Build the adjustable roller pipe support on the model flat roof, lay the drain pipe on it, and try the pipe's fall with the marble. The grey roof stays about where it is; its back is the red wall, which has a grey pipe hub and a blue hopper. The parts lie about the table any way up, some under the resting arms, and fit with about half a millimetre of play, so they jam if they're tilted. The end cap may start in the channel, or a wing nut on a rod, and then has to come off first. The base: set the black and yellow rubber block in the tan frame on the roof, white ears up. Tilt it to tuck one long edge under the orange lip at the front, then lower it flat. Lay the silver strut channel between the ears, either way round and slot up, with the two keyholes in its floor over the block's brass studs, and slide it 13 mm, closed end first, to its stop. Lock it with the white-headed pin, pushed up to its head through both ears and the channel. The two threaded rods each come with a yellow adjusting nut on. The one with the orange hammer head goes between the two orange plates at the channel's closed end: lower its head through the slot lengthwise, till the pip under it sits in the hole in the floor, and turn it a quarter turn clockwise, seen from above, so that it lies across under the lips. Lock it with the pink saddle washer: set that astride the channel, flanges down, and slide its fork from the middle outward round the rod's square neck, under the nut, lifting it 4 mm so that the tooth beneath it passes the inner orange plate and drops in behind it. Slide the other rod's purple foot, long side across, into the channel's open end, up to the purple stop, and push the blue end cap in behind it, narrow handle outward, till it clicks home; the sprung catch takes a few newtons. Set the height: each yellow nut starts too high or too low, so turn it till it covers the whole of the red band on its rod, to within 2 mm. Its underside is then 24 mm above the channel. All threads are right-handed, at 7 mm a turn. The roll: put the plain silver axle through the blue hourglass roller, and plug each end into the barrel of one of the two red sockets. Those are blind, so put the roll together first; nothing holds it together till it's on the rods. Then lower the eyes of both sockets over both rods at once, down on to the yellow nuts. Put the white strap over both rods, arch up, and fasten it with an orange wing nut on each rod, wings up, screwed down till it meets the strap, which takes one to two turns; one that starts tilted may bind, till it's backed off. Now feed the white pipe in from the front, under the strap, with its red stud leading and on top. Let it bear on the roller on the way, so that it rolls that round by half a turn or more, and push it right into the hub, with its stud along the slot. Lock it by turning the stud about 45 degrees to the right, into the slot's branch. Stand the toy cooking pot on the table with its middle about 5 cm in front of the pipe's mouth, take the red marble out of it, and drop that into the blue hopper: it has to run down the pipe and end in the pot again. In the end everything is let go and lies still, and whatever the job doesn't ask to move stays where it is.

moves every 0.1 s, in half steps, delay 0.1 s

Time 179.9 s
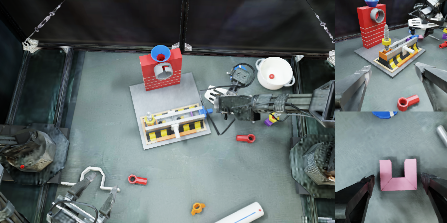C569 R555735350524587543587501450060 L459692274550508586587493450058

R503510497
R504510499
R503510497
R501506499
R501504499
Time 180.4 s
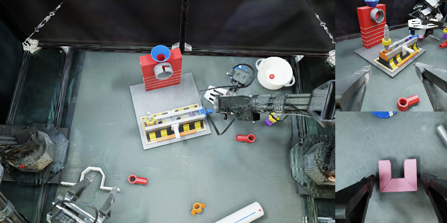C569 R555736349524587543586501450060 L459692274550508586587493450058

hold
hold
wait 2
R500500500500500500460
R503500500500500500460
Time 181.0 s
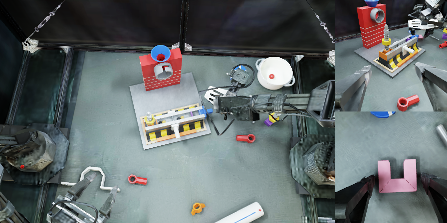C569 R555736349525587543586500449047 L459692274550508586587493450058

R500500500500500500460
R501502499500500500460
R500502500500500500460
hold
